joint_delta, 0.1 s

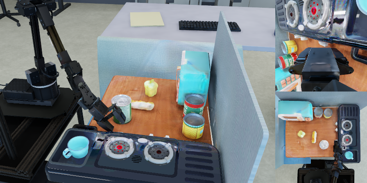R joints -37 11 43 93 21 -34, 305 -159 52, 66 -8 -74, -75 -2 -66, 46. Camera 462 -796 598, -11 83 -55, 99 13 -1

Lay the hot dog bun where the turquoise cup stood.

R529437472214511738502
